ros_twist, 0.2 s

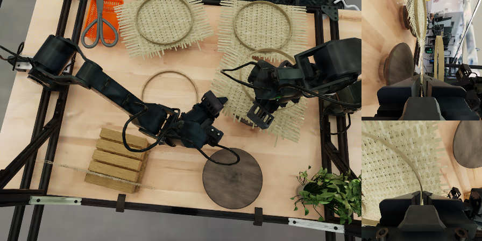R -68 -166 181, 4 29 -96, -86 50 12, 2. L -60 -80 145, 65 -73 -22, 12 -19 97, 1. Camera -305 20 829, 25 2 -97, 9 -100 1

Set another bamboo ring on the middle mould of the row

right_twist: {linear: {x: 0.000, y: 0.000, z: 0.000}, angular: {x: 0.00, y: 0.00, z: 0.00}}
right_gripper: {position: 0.000}
left_twist: {linear: {x: 0.004, y: -0.014, z: -0.008}, angular: {x: -0.04, y: -0.03, z: -0.01}}
left_gripper: {position: 0.000}
